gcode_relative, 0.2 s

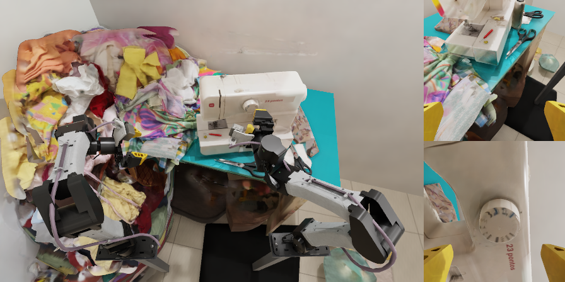R 361 -140 274, 100 8 -2, 3 -15 99, 79. L 297 258 218, 32 -84 -45, -93 -36 1, 93. Camera -140 27 888, 56 -2 -83, -2 -100 2

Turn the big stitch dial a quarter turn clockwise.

T1 G91 G1 X7.8 Y0.3 Z1.2 A0.0 B0.0 C0.0 S79.6
T2 G91 G1 X0.0 Y0.0 Z0.0 A0.0 B0.0 C0.0 S93.7
